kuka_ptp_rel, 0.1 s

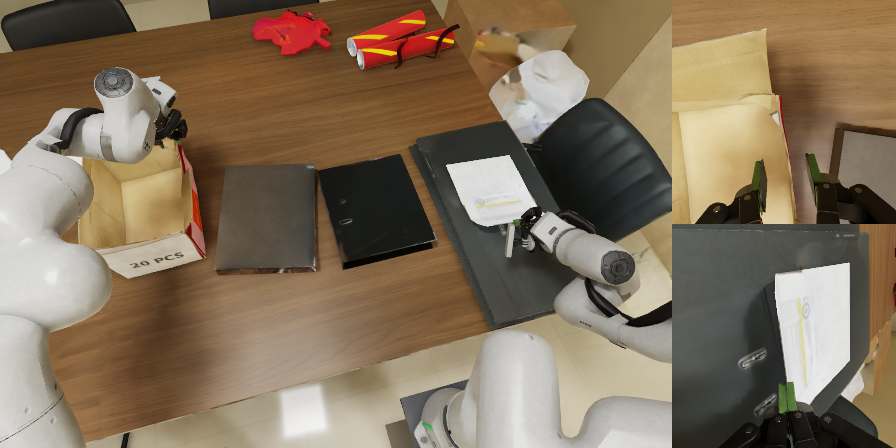R joints 64 -67 -131 -122 -123 179 -54, 426 -671 104, 69 -5 -72, 72 -5 69, 1. L joints 9 54 -20 -70 29 141 -23, 845 231 227, 37 3 -93, 7 -100 0, 41. Camera 53 -45 1070, 45 -11 -88, -24 -97 0

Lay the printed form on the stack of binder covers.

R: PTP_REL {A1 -0.41, A2 -0.55, A3 -0.05, A4 0.06, A5 -0.63, A6 0.03, A7 -0.07}
R: GRIP(0.3)
L: GRIP(40.4)
